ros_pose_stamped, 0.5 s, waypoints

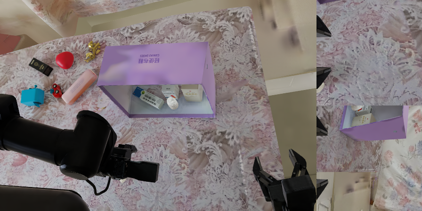R 252 -270 170, 85 23 -47, 26 -96 0, 69. L 241 129 73, 19 3 -98, -97 13 -18, 50. Camera 155 -198 890, 29 28 -91, 8 -96 -27
right_pose: {position: {x: 0.2518, y: -0.2698, z: 0.1696}, orientation: {x: -0.851, y: -0.115, z: -0.509, w: 0.068}}
right_gripper: {position: 0.0694}
left_pose: {position: {x: 0.2414, y: 0.1292, z: 0.0731}, orientation: {x: -0.656, y: 0.749, z: -0.053, w: 0.080}}
left_gripper: {position: 0.0496}

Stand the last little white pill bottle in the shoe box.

right_pose: {position: {x: 0.2519, y: -0.2699, z: 0.1696}, orientation: {x: -0.850, y: -0.115, z: -0.509, w: 0.068}}
right_gripper: {position: 0.0696}
left_pose: {position: {x: 0.1800, y: 0.1670, z: 0.0769}, orientation: {x: -0.460, y: 0.874, z: 0.074, w: 0.136}}
left_gripper: {position: 0.0497}
